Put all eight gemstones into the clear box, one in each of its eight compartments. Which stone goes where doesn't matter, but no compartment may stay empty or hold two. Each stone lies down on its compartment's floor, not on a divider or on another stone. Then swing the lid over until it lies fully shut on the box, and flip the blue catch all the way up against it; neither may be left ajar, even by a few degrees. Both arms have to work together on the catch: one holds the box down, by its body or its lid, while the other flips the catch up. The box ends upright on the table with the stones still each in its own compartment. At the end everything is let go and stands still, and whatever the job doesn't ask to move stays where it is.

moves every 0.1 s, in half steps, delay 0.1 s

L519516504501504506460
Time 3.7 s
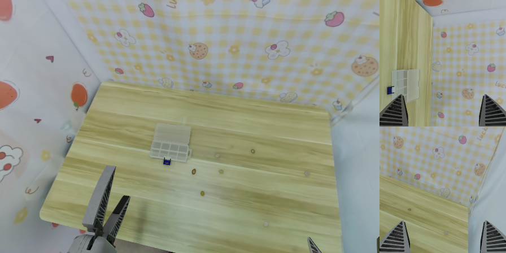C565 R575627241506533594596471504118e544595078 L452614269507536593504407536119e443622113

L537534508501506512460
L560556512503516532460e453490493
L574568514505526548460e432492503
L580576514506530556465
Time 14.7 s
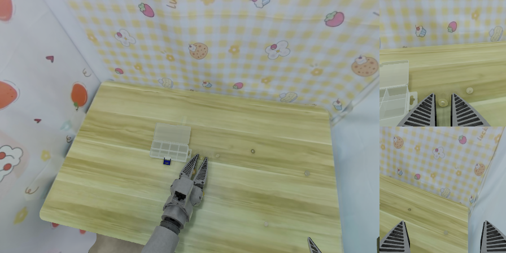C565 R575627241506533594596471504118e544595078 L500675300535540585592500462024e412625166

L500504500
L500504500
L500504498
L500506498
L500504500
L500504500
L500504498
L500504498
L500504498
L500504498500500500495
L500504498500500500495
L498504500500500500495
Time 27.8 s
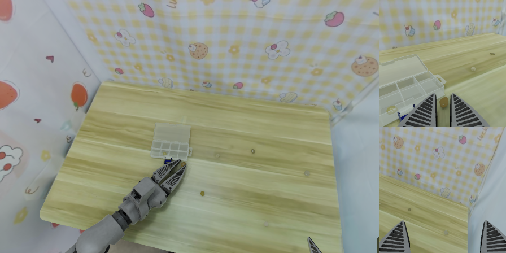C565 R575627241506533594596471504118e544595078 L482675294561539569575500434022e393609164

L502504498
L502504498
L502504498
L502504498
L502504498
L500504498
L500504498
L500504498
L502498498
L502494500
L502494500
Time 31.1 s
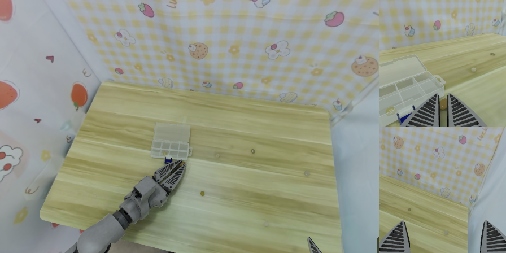C565 R575627241506533594596471504118e544595078 L482675295561539569575500434012e393609165

L500488498
L500488498
L498492502
L498496502
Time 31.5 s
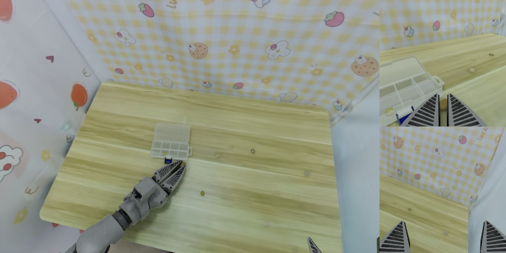C565 R575627241506533594596471504118e544595078 L483674294561540568575500434012e393608165

L498494502
L498494502
L498496504
hold
hold
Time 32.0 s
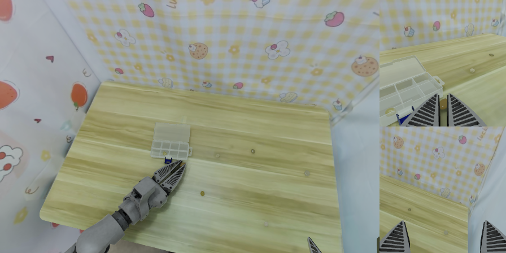C565 R575627241506533594596471504118e544595078 L482674294561539569575500434012e392608164

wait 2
L500484498
L499472494
L499466492
L501464494
L493476507496494502500
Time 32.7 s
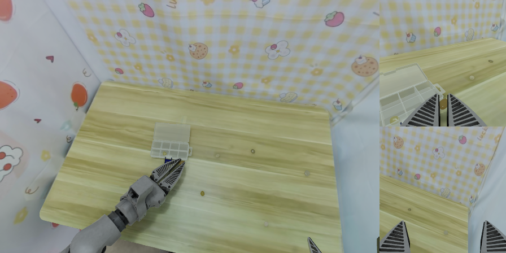C565 R575627241506533594596471504118e544595078 L482666294561539569575499434012e391606164

L482490516494488505500
L471494529492476505500
L464490540488468505500
L464492542486466505500
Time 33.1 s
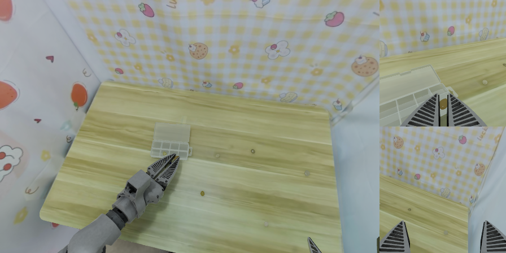C565 R575627241506533594596471504118e544595078 L477665299550544574583499445012e392607164

L463490546489464507500
L467492546490466505500
L474492541490468503500
L483494532494480503500
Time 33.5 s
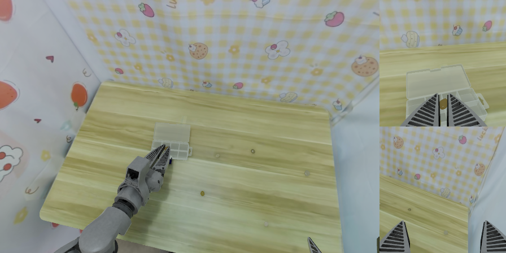C565 R575627241506533594596471504118e544595078 L467665308527553580595499468012e398614169

L494494521498492500500
L495500511
hold
hold
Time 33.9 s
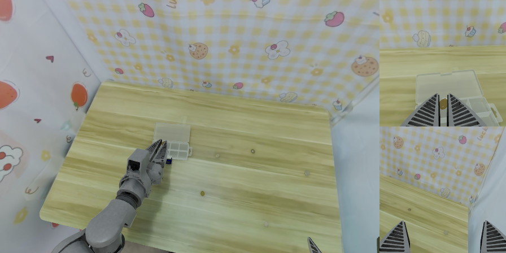C565 R575627241506533594596471504118e544595078 L465664311521554581597500475012e402617173

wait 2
L502520500
L502538502
L500532502
L498522500
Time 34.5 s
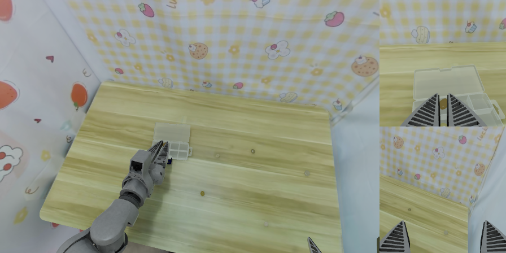C565 R575627241506533594596471504118e544595078 L466669312521555581597499475012e403617173

L498510500
L500504498
L500500500500500500514
hold
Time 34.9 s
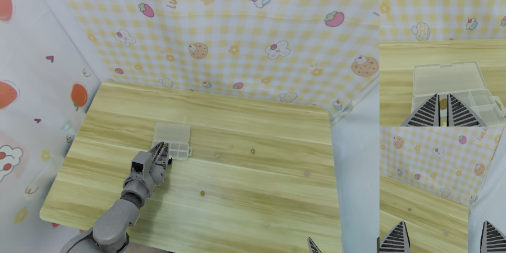C565 R575627241506533594596471504118e544595078 L466671312521555581597499475014e403618172

L500500500500500500496
hold
L500482500
L500466500
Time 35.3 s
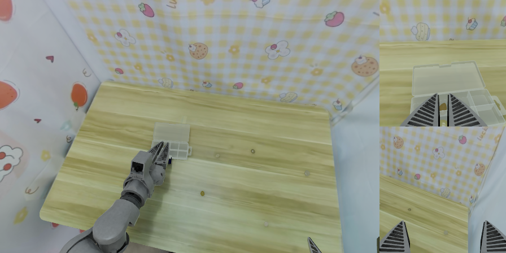C565 R575627241506533594596471504118e544595078 L466670311521555581597499475013e404618173

L540466498
L582478491504500500500
L617486486508500497517
L625488487510500497517
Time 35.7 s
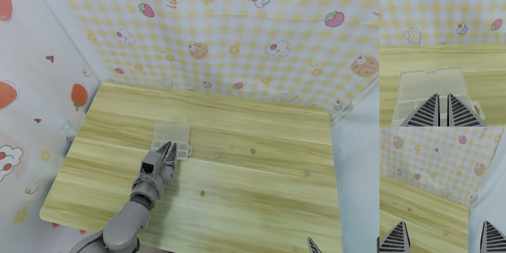C565 R575627241506533594596471504118e544595078 L476667310521554581597500475017e408621175

L633486488510500495510
L630486490510498495500
L630490490510498495500
L630490490512500495500
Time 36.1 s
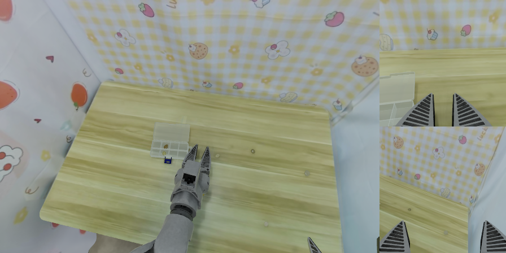C565 R575627241506533594596471504118e544595078 L503666306522549584597500475030e423628178

L630492490510500495500
L629494488510498495500
L624500489510498497500
L618510490508500497500
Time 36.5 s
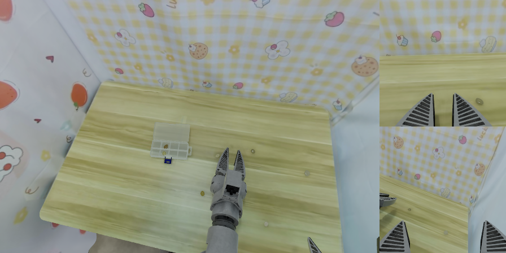C565 R575627241506533594596471504118e544595078 L530667302523543587597501475030e439631182

L584510495506500495500
L556506500
L524500503e530500497
L508496503e515502492
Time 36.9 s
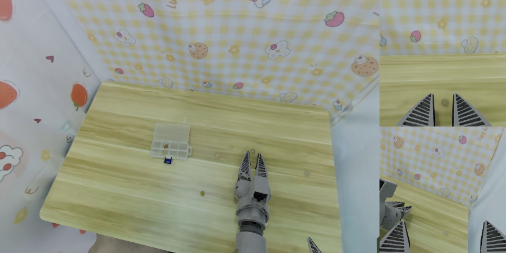C565 R575627241506533594596471504118e544595078 L545669301523540589597500475030e451631184

L502500498
hold
hold
hold
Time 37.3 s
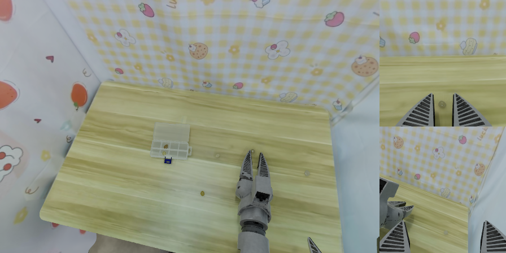C565 R575627241506533594596471504118e544595078 L546669301523539589597499475030e452631183

hold
L498506502
L498512504
L500518516500500500495
L505520526500500500495
L505514524
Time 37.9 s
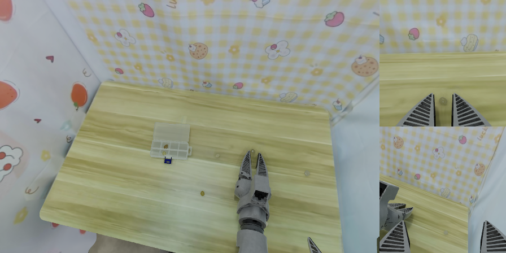C565 R575627241506533594596471504118e544595078 L546673303523540588597500474024e453631184

L504510516
L501506510
L501504506
L500502504
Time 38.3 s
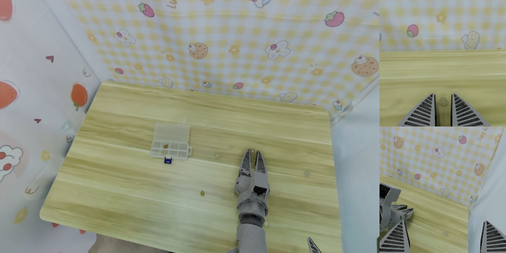C565 R575627241506533594596471504118e544595078 L546675305523540589597500475024e454630186

L500504502e507502493
L500506500e507502493
L504506496
L504506498
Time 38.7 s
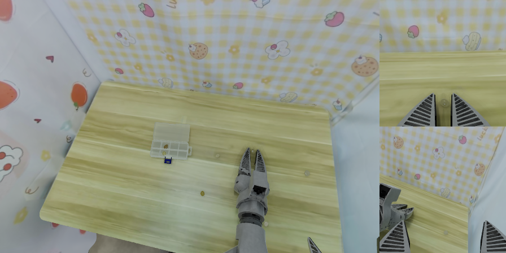C565 R575627241506533594596471504118e544595078 L546675305523539589597500475024e455630185

L502506498
L502506498
L502506498
L502506498
L502506498
L502506498
L502506498
L502506498500500500495
L502506498500500500495
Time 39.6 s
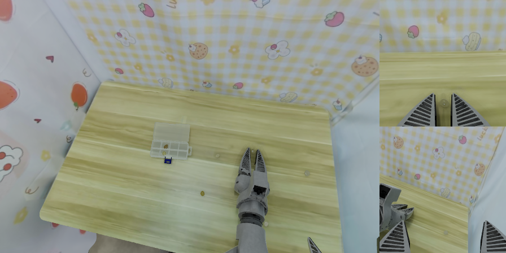C565 R575627241506533594596471504118e544595078 L546675306523539589597500475023e455630185

L502506496498500500495
L504506496498500500495
L504506496498500500495
L504506496498500500495
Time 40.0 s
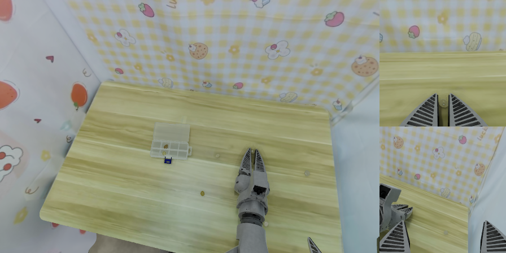C565 R575627241506533594596471504118e544595078 L546675306523539589597500476015e455630185

L504504496500502500495
L504504496500502500495
L504504496498502500495
L504504496498500500495
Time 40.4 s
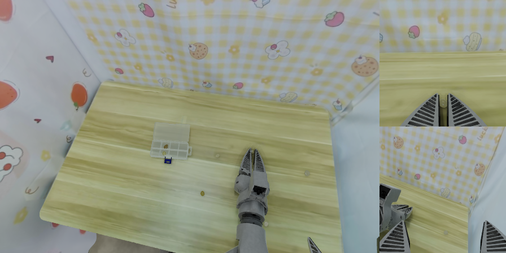C565 R575627241506533594596471504118e544595078 L546675306523539589597500475012e455630185

L502498498500500500509
L502490498
L502490498
L498494500
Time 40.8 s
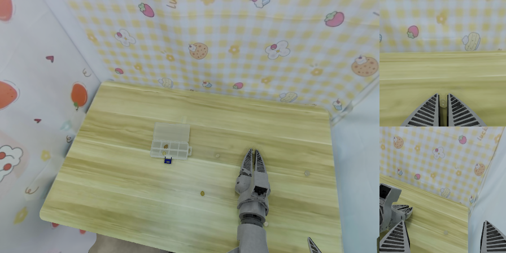C565 R575627241506533594596471504118e544595078 L547675305523539589597500475012e455630185

L498496500
hold
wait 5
L484476500498500500500
L468452499496500500500
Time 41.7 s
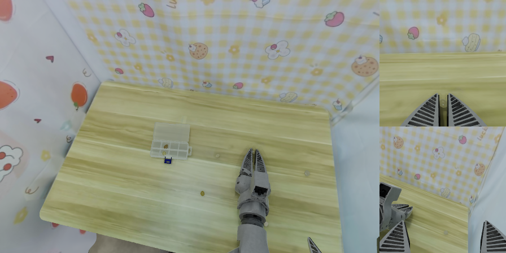C565 R575627241506533594596471504118e544595078 L546673305523540589597500475012e454630184

L420452502492500503500
L387466500488500503500
L371484497486500505500
L373496493486502505500
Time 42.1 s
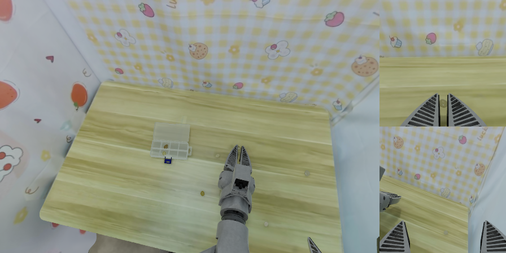C565 R575627241506533594596471504118e544595078 L529665305522546586597499476012e444631182

L371500494488502505500
L371502494488500505500
L371504494486500505500
L373504493486500505500
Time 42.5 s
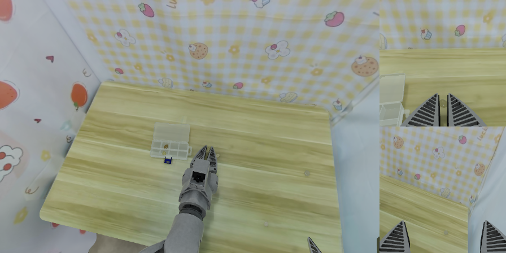C565 R575627241506533594596471504118e544595078 L502664305521554581597499476012e428630177

L379502495488500505500
L385504494488502505500e425466494
L415504497492502503500e431466497
L436500501
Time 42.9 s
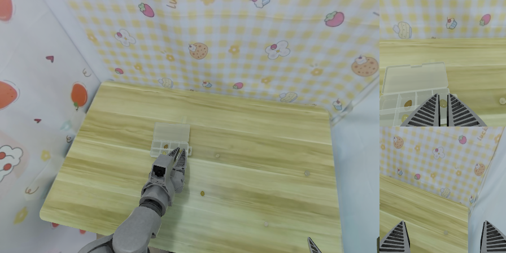C565 R575627241506533594596471504118e544595078 L479664304521561576597499475012e416626175

L470500501
L490498501
hold
L498498502
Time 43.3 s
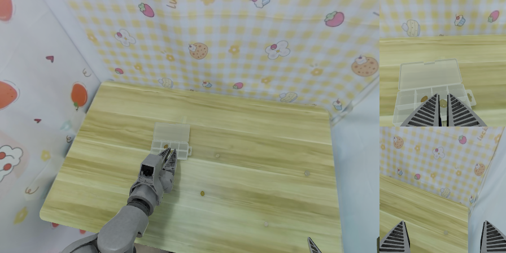C565 R575627241506533594596471504118e544595078 L474665303520562576597500475012e411623174

L498498502
L498496504
L498498502
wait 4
L498516504
L497534506
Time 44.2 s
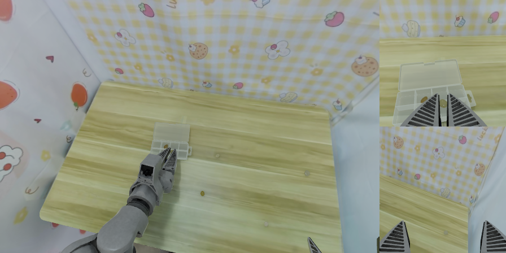C565 R575627241506533594596471504118e544595078 L473665304520562576597499475012e411623174

L498534500
L498524498
L500514498
L500508498e488492505
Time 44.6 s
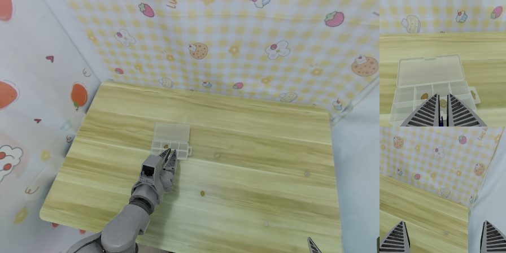C565 R575627241506533594596471504118e544595078 L473670305520562576597499475012e409622173

L502506498500500500514e489490507
hold
L500502500500500502496
L502502498498500502495
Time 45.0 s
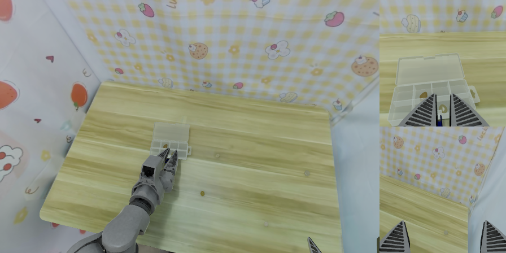C565 R575627241506533594596471504118e544595078 L473670304520561576597499475020e408621174

L502484498
L502466500
L528468499506510497500
L557480492510520495500e466474504
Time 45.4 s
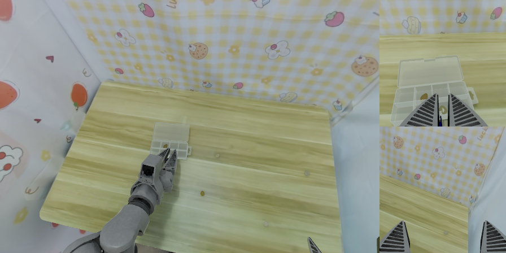C565 R575627241506533594596471504118e544595078 L474667304521562576597499474015e408620175

L573490486513532493515e450460501
L579494486517538492515
L579502484517540492508
L583506483517540492500
